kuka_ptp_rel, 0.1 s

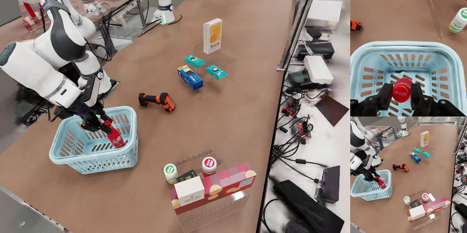R joints -4 -2 -43 -133 26 132 -95, 403 -328 201, 28 20 -94, 53 -85 -2, 28. Camera 887 -608 738, -36 56 -75, 90 41 -12

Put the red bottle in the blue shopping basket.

PTP_REL {A1 0.05, A2 0.35, A3 -0.04, A4 -0.14, A5 0.62, A6 0.27, A7 -0.58}
GRIP(0.0)
